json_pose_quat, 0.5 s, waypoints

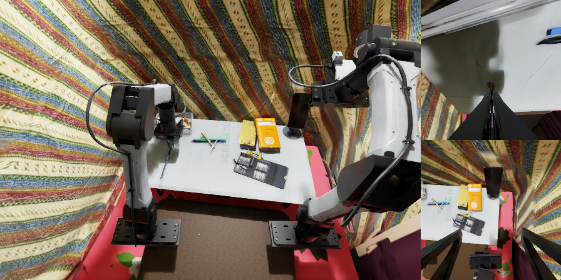R 279 -294 310, 47 1 -88, -1 -100 -1, 98. L 322 210 40, -17 1 -98, -13 -99 1, 5. Camera -229 43 746, 64 1 -77, 2 -100 0
{"right": {"position": [0.279, -0.294, 0.310], "rotation": [0.006, -0.971, 0.004, -0.240], "gripper": 0.098}, "left": {"position": [0.322, 0.210, 0.040], "rotation": [0.000, 0.994, -0.063, -0.088], "gripper": 0.005}}

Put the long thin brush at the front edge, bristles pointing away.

{"left": {"position": [0.325, 0.215, 0.024], "rotation": [-0.008, 0.995, -0.054, -0.079], "gripper": 0.000}}
